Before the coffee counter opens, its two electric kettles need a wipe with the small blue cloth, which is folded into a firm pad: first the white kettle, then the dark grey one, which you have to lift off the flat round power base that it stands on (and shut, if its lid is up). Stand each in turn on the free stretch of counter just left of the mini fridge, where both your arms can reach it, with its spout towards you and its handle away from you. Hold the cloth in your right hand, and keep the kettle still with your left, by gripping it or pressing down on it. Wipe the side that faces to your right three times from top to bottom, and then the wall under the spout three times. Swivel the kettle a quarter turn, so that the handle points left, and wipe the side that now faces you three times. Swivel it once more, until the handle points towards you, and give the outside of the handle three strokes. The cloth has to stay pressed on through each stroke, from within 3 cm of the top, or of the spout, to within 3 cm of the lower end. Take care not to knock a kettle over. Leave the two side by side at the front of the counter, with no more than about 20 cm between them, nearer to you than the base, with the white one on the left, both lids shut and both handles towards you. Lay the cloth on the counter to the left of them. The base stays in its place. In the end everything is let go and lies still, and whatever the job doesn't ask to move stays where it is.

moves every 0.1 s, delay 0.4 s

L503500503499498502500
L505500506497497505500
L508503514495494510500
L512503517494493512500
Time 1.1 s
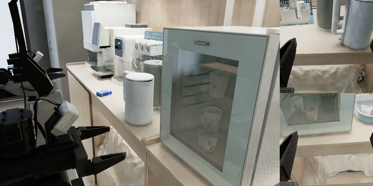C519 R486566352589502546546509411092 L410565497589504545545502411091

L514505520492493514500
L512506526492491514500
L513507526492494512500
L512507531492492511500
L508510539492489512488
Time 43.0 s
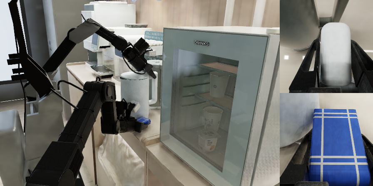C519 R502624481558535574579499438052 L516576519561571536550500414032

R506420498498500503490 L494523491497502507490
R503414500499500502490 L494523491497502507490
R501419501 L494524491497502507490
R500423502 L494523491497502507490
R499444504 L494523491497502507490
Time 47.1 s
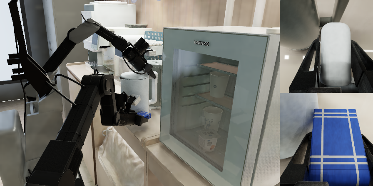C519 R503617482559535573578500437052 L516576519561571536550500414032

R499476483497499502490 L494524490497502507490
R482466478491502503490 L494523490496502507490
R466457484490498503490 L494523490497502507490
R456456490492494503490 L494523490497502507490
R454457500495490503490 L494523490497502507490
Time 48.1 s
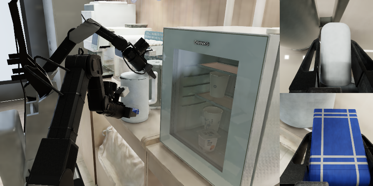C519 R486605473547549574586495448052 L516576519561571536550500414032

R486465526507484500490 L494523490497502507490
R495474518506490500490 L494523490497502507490
R514488510503495500490 L494523490497502507490
R531496506 L494523490497502507490
R528507502 L494523490497502507490
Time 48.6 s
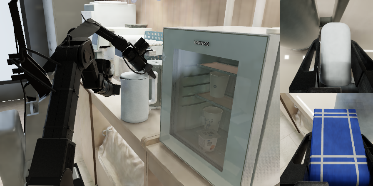C519 R468584487516544588599499483052 L516576519561571536550500414032

R519509501 L494523490497502507490
R516518500501504499490 L494523490496502507490
R515531499501504499490 L494523490496502507490
R516539498500504499490 L493523490497502507490
R515544496498504499490 L493523490497502507490
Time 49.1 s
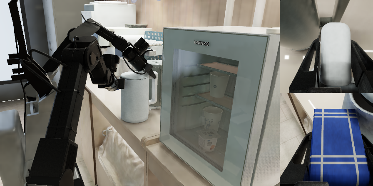C519 R470580491505542591600501494052 L516576520561571536551501414032

R514542496498504499490 L493523490496502507490
R514539496499504499490 L493523490496502507490
R514539496500504499490 L493523490497502507490
R513541496501504499490 L493523490497502507490
R513542496502504499490 L492523490497502507490
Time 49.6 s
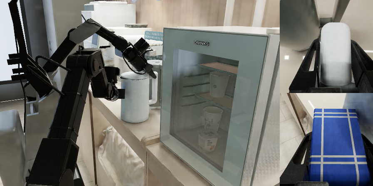C519 R470593492504540592600500495052 L516576520561571536551500414032

R513543495502504500490 L492523490496502508490
R513542495503505500490 L492523490496502508490
R513541496504505499490 L492523490497502508490
R512532496502504499490 L492523490497502507490
R512522496501504500490 L492523490497502508490
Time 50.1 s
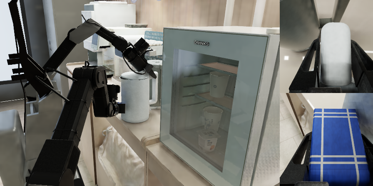C519 R470610492505537593600500495052 L516576520561570536550500414032

R496500498502503500490 L492523489497502508490
R481486499502503499490 L491523490497502508490
R482487500 L491523490497502508490
R487489502 L492523490497502508490
R498495501 L491523490497502508490
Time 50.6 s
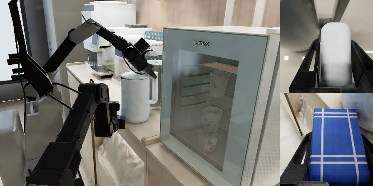C519 R471625490507534594600500493052 L516576520561570536550500414032

R502497500 L491523490497502508490
R502496500 L492523489497502508490
R502496500 L492523489497502508490
R502497500 L492523490497502508490
R502497500 L492523490497502508490
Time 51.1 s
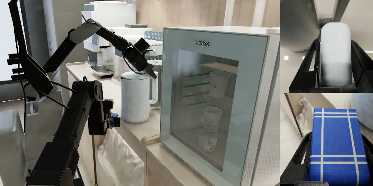C519 R466622490509534594600499491052 L516576520561570536551500414032

R502497500 L492523490497502508490
R502497500 L492523490497502507490
R502497500 L492523490497502507490
R501497500 L492523489497502508490
R500498500 L492523489497502508490
L492523490497502508490
R500498501 L492523490497503508490
R500498501 L492523489497503508490
L492523490497502508490
L492523490496502508490
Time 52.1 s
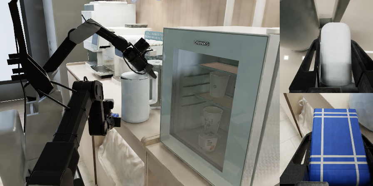C519 R466622490509533594600499491052 L516576520561570536551500414032

L492523489497502508490
R502476500497500501490 L492523490497503507490
R504455499494500501490 L492523490497503507490
R503430501495500501490 L492523489497502508490
R501424501496500501490 L492523490497502508490
R500430501 L492523490497502508490
R501435500 L492523490497502508490
R503453501 L492523490497502508490
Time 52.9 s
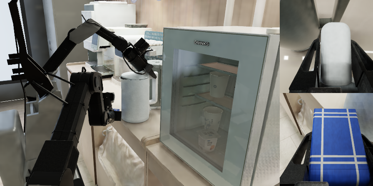C519 R467612490510538592599499489052 L516576520561570536551500414032

R505470501 L492523490497503508490
R517490501 L492523490497502507490
R528502501 L492523490497502507490
R525510501 L492523490497503508490
R520512499499503499490 L492523490497502508490
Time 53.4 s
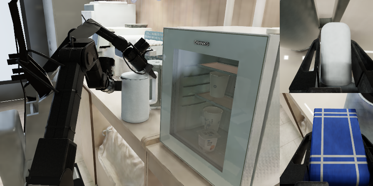C519 R468580491510539592599500489052 L516576520561570536551500414032

R517520499500504498490 L492523490496502508490
R517532498500504499490 L492523490497502508490
R517541497499505499490 L492523490497502508490
R517547495497505500490 L491523490497502508490
R516548494496505500490 L491523490497502508490
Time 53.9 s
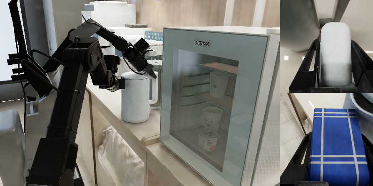C519 R470581491504540592600501495052 L516576520561570536551500414032

R516547494496505500490 L491523490497502508490
R516546495497505500490 L491523489497502508490
R515547495498505499490 L491523490497502508490
R515548494500505499490 L491523490497502508490
R515550493500505499490 L491523490497502508490
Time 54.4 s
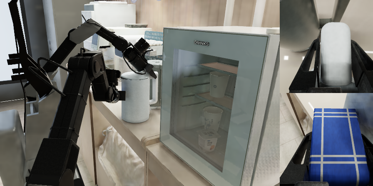C519 R471594492504538593600500496052 L516576520561570536551500414032

R515550492500504500490 L491523490497502508490
R515548493501504500490 L491523489496502508490
R515537494500505500490 L491523489496502508490
R515526495499505500490 L491523489497502508490
R501506497499504500490 L491523490497502508490
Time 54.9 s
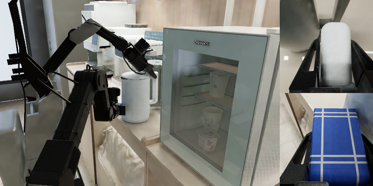C519 R470611492505533594600500495052 L516576520561570536551500414032

R487495498499504500490 L491523490497502508490
R487474497496503500490 L491523489497502508490
R488454498493499500490 L491523489497502508490
R493433500494499500490 L491523490497502508490
R497425500496500500490 L491523490497503508490
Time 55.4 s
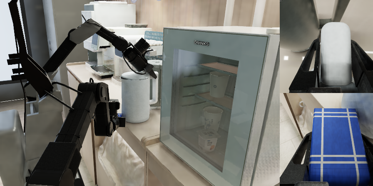C519 R471622491508532594600500492052 L516576520561570536551500414032

R498430500 L491523489497503508490
R500435500 L491523490496502508490
R502454501 L491523490496502508490
R504469502 L491523490497502508490
R517490502 L491523490497502508490
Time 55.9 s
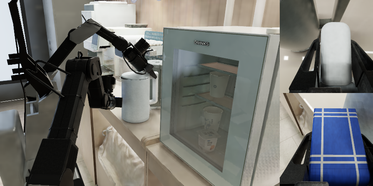C519 R468596490510540591599500490052 L516576520561570536551500414032

R530502501 L491523490497502508490
R525510500 L491523490497502508490
R520512499499503500490 L491523490497502508490
R517520499500504499490 L491523490497502508490
R517532499500504499490 L491523490497502508490
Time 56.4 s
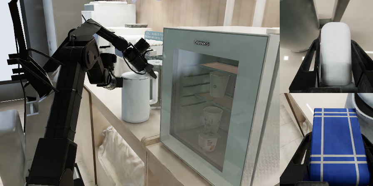C519 R469578491507540592600500493052 L516576520561570536551500414032

R517541497499505499490 L491523490497502508490
R517547495497505500490 L491523490497502508490
R517548494496505500490 L491523490497502508490
R516547494496505500490 L491523490497502508490
R516546494497505500490 L491523490496502508490
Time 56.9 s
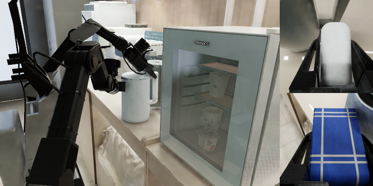C519 R470584492504537593600500496052 L516576520561570536551500414032

R515547494498505499490 L491523490496502508490
R516548494500505499490 L490523490497502508490
R515549493500505499490 L490523490497502508490
R516550493500505500490 L490523490497502508490
R516549493501505500490 L491523490496502508490
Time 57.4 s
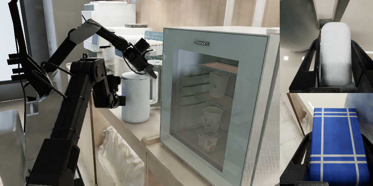C519 R471600492504537593600500496052 L517576520562570536551500414032

R516538493500505500490 L491523490496502508490
R515527494499505500490 L490523490497502508490
R501507496499504500490 L490523490497502508490
R487496497498504500490 L490523490496502508490
R489496498498503499490 L491523490496502508490
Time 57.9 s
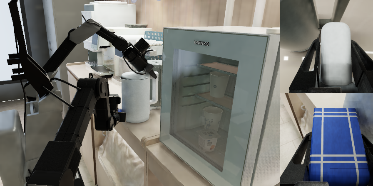C519 R471619492504532595600500495052 L517576520562570536551500414032

R492497500 L491523490497502508490
R496504499 L491523491497502508490
R498505498 L491523490496502508490
R498505498 L491523490497502508490
R498506498 L491523491497502508490
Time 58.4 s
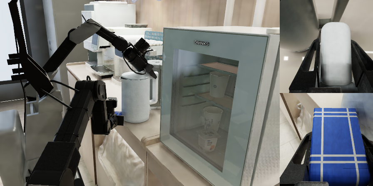C519 R470620491510531594599500490052 L516576519562570536550500414032

R498506499 L491523490497502508490
R498505499 L491523490497502508490
R498505499 L491523491496502508490
R498505498 L491523491496502508490
R498505498 L491523490497502508490
R498505499 L491523490497502508490
R498506499 L491523490496502508490
R498506499 L491523491497502508490
R498505498 L491523491497502508490
R498505498 L491523490497502508490
R498505499 L491523490497502508490
R498506499 L491523491497502508490
R498505498 L491523490497502508490
R498506498 L491523490496502508490
R498505499 L491523490497502508490
R498505499 L490523491497502508490
R498505499 L491523491497502508490
R498505498 L491523490497502508490
R498506498 L491523490496502508490
R494488496495499501490 L491523491497502508490
R491470494492499501490 L491523491497502508490
R491441498494499501490 L491523491496502508490
R494425501496499500490 L491523490496502508490
R498426501 L491523491497502508490
R500430501 L491523491497502508490
R502451501 L491523491497502508490
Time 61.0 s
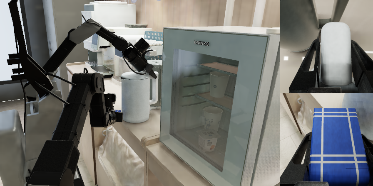C519 R468613489509538592599500490052 L516576519562570536550500414032

R503469501 L491523491497502508490
R517491501 L491523490497502508490
R528502501 L491523490497502508490
R523511500 L491523491496502508490
R516515499499503500490 L491523491497502508490
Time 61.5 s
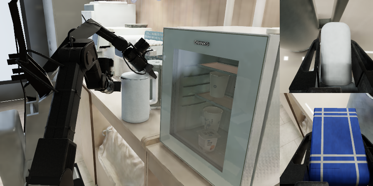C519 R467580490509539592599500490052 L516576519562570536550500414032

R512523499500504500490 L491523491497502508490
R512536498499504499490 L491523490496502508490
R512544497498503499490 L491523490497502508490
R512548495496503500490 L491523491497502508490
R512547495497503500490 L491523491496502508490
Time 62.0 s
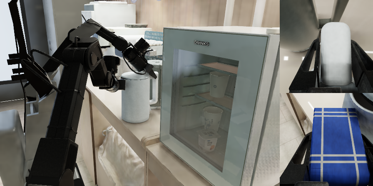C519 R471581491505539592600501494052 L516576519562570536550500414032

R511543496498503500490 L491523491497502508490
R511544496498504499490 L490523490497502508490
R511545496499504499490 L491523491496502508490
R511547495500504500490 L491523491497502508490
R512548494501503500490 L491523490497502508490
